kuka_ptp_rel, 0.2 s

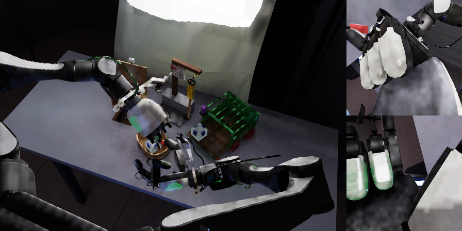R joints -48 -77 72 -87 68 -136, 282 38 118, 48 85 -20, 88 -48 7, 90, tips 27 131 78, 29 18 88, 26 77 6, 42 73 -5, 58 70 -17. L joints 15 -58 59 118 -56 8, 359 72 128, 14 9 -99, -42 -90 -14, 25, tips 19 -93 72, 21 -47 86, 10 -74 11, 26 -74 1, 43 -74 -10. Camera -126 -221 880, 57 27 -77, 41 -91 0

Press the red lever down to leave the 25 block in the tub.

R: PTP_REL {A1 -0.08, A2 -2.19, A3 1.76, A4 0.40, A5 -0.26, A6 -0.76}
R: GRIP(95.0)
L: PTP_REL {A1 -0.09, A2 0.00, A3 0.03, A4 0.11, A5 0.00, A6 -0.23}
L: GRIP(0.0)
